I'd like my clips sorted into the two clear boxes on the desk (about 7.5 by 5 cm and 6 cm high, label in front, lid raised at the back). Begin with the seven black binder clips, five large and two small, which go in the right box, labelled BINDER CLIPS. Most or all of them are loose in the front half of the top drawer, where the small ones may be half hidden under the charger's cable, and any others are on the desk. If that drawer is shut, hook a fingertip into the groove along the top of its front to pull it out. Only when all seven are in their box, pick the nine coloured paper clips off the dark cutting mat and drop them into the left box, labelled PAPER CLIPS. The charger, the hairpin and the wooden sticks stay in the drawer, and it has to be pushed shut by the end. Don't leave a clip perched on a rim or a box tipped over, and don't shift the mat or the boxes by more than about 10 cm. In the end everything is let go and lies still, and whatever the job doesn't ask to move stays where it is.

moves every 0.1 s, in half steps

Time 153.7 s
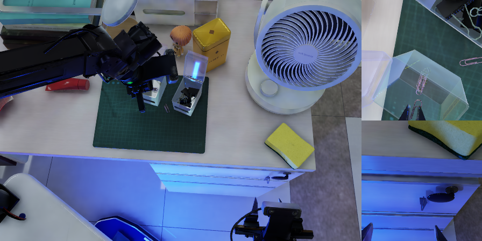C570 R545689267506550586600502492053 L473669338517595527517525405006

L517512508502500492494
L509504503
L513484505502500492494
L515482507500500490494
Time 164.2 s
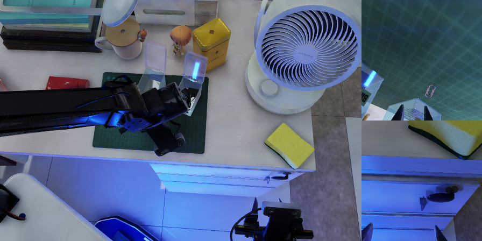C570 R545689267506550586600502492053 L479676321507592539411524460018

L501496502
hold
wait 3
L491510501499510503500
L484520501497520507500
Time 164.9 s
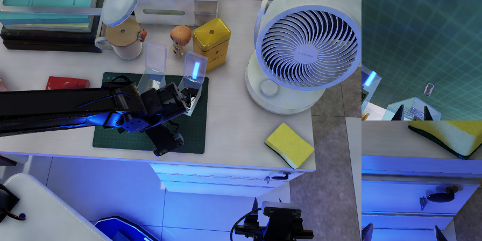C570 R545689267506550586600502492053 L478677321507592540410522463018

L487522502496524508500
L491520501496524508500
L499520498498516504500
L502524499498508501500
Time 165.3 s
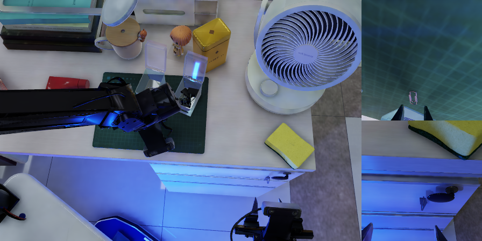C570 R545689267506550586600502492053 L475680321506592538405517473018

L506526498
L503530498
L503522498
L503514498
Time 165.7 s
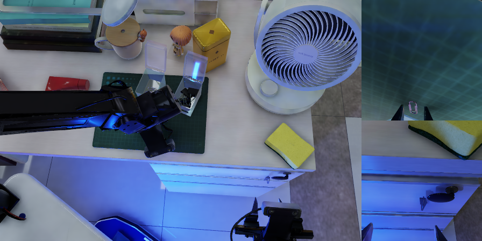C570 R545689267506550586600502492053 L476682322507592539405518474018

L502514496
L502514496
L502514496
L501514494
L501514497
L501512497
L499512496
L499512496
L499512496
L499512496
L499512496
L499510496
L499508496
L499508496497502499482
L499510496497502499482
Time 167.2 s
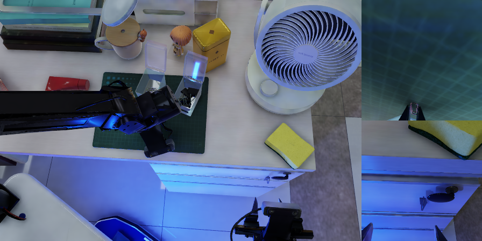C570 R545689267506550586600502492053 L476682322507592539405518474006

L502508496496502498495
L502508496494500499495
L501508494494500499495
L501508494
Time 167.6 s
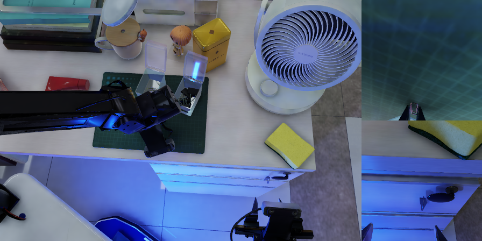C570 R545689267506550586600502492053 L476682322508592539405519475006

L501508494
L501508494
L501508494
L501508494
L501508494
L501508494
L501508494
L501508494
L501508494
L497484488496498498495
L493460483495494496495
L476428475491472487495
L466400479493450476495
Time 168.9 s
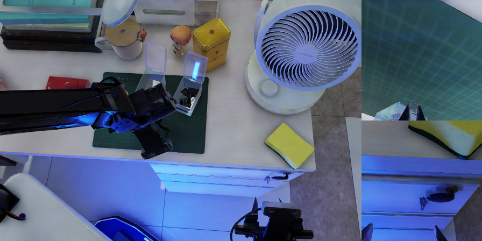C570 R545689267506550586600502492053 L473675318509593534409522464006

L478406503491434470495
L489424527489426469495
L497442546486424469495
L501450550486424469495
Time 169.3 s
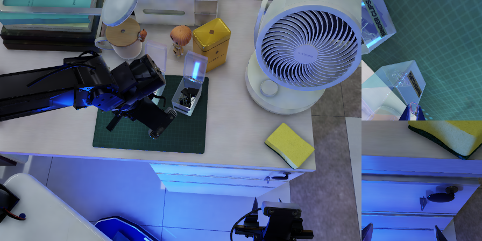C570 R545689267506550586600502492053 L472663324513594532440533427006

L505468550486424469495
L504480548484424470495
L505492550482424471495
L506496554484424470495
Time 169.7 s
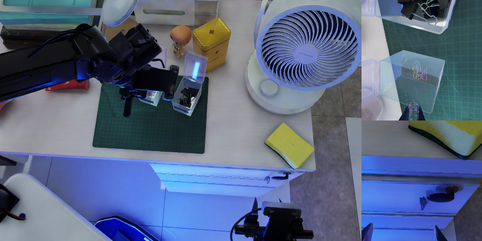C570 R545689267506550586600502492053 L473661333516595528487530406006

L505518540486436476495
L509534528490446478495
L510540515495468486495
L511538512500486493495
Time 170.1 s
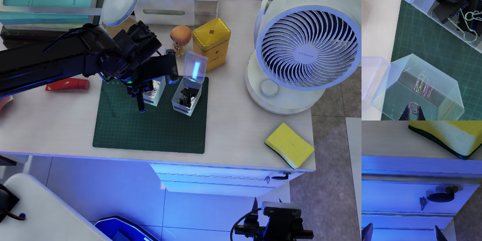C570 R545689267506550586600502492053 L474669337518595525516523404006

L508516512505496497495
L504498509506496498495
L503488508
L502488506
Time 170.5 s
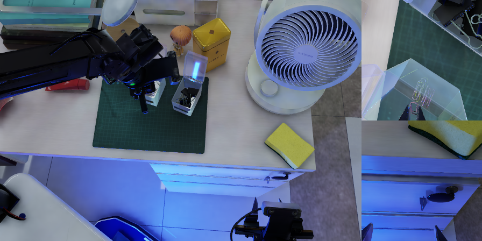C570 R545689267506550586600502492053 L474672338519595525517522404006

L502488506
L502488506
L502490506
L501490504
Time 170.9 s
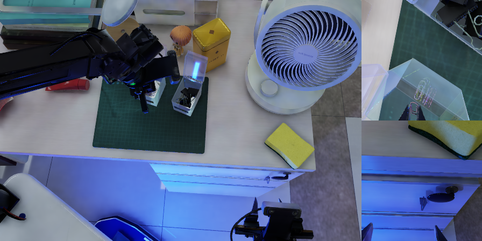C570 R545689267506550586600502492053 L474672338518595527518524405006

L501492502
L501494502
hold
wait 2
L500498500500500500514
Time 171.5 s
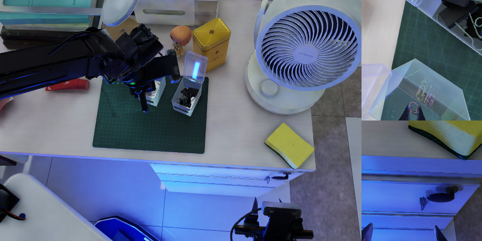C570 R545689267506550586600502492053 L474671338518594528518524405006

L500498500500500500512
L498476497499500498512
L494454492498498497505
L467448469497486485500
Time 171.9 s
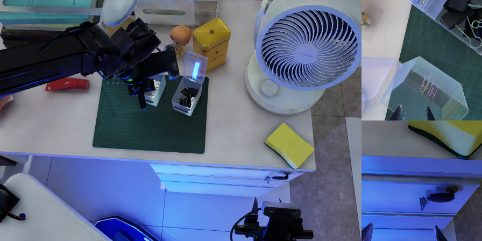C570 R545689267506550586600502492053 L473665337520594529521525405021

L438456448495476475500
L415472429492474471500
L406480423493474468500
L401486420493474468500
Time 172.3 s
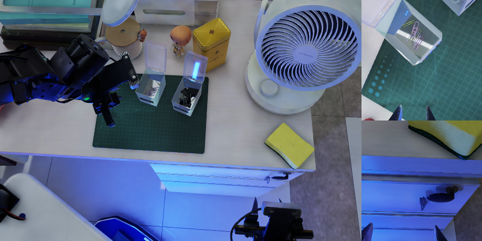C570 R545689267506550586600502492053 L455658323531590531539517410021

L403488421493476468500
L408490425492478471500
L411490427490480475500
L441496449489484481500
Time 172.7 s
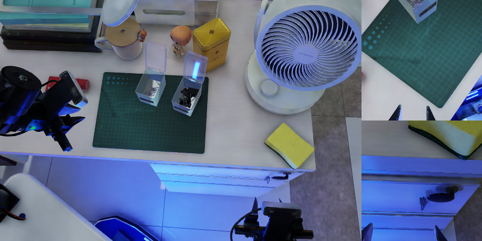C570 R545689267506550586600502492053 L438655311542584534553508416021

L465504466489486483500
L486508483492492491500
L497508492493498497500
L502510496
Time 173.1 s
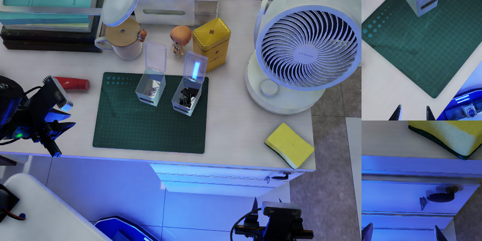C570 R545689267506550586600502492053 L433654307546582535559501419021

L502508496
L502508496
L502508496
L501506497
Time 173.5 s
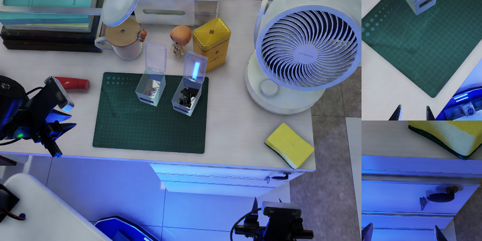C570 R545689267506550586600502492053 L434655307546582533559500419021

hold
hold
hold
hold
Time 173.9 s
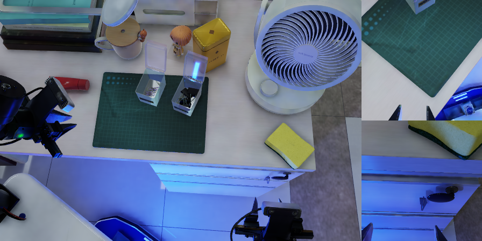C570 R545689267506550586600502492053 L434655307546582533558500419021

hold
hold
hold
hold
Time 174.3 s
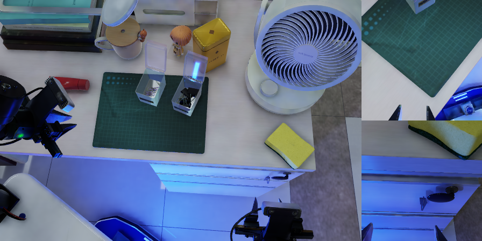C570 R545689267506550586600502492053 L434655307546583533559500419021

hold
hold
hold
hold
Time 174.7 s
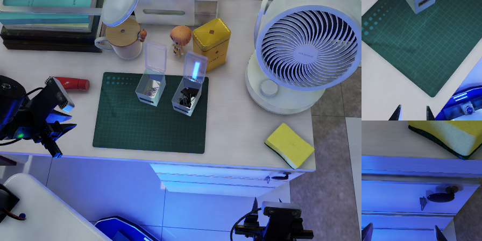C570 R545689267506550586600502492053 L434655307546583533559500419021

done
